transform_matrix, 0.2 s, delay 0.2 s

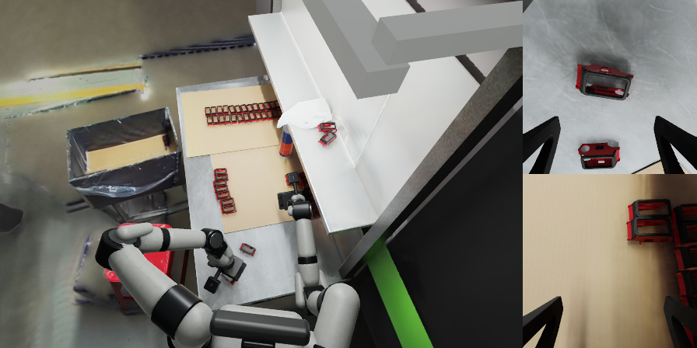R 576 -85 92, 62 21 -75, 31 -95 0, 82. L 253 129 82, 1 0 -100, 40 92 0, 76. Camera -87 8 1256, 55 2 -84, 8 -100 3
right matrix: 0.717 0.310 0.625 0.576 0.232 -0.951 0.206 -0.085 0.658 -0.003 -0.753 0.092; gripper: 0.082
left matrix: -0.918 0.397 0.015 0.253 0.397 0.918 -0.002 0.129 -0.015 0.004 -1.000 0.082; gripper: 0.076

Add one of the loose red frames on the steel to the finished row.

right matrix: 0.717 0.310 0.624 0.576 0.232 -0.951 0.205 -0.085 0.657 -0.002 -0.754 0.092
left matrix: -0.844 0.537 0.015 0.250 0.537 0.844 -0.007 0.118 -0.017 0.002 -1.000 0.063
